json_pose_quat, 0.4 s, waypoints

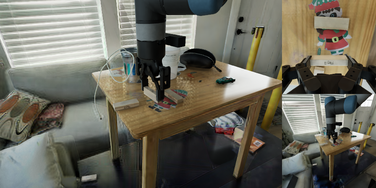R 507 294 43, 0 0 -100, -99 13 0, 72. Camera 154 596 280, 71 -53 -46, -61 -79 -4
{"arm": {"position": [0.507, 0.294, 0.043], "rotation": [0.001, 0.660, -0.752, 0.001], "gripper": 0.072}}

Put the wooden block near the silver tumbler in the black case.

{"arm": {"position": [0.502, 0.159, 0.095], "rotation": [0.002, 0.680, -0.733, 0.002], "gripper": 0.053}}
